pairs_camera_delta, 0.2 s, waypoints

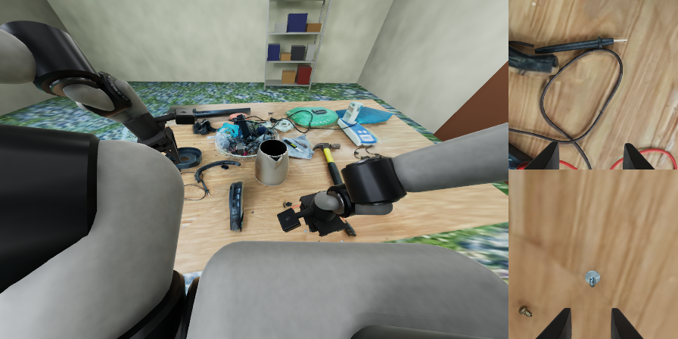R 166 165 414, 1 70 71, -26 -69 68, 18. L -225 -34 407, 24 60 76, 41 65 -64, 30. Base. Camera 449, -1 -70 -71

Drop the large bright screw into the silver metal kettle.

R: position x=-3 y=+7 z=+5 rotation rx=-0.1 ry=+0.0 rz=+0.2 grip=+2 | L: position x=+0 y=+0 z=+0 grip=+1 | base forward=+0 left=+0 turn_left=+0.0
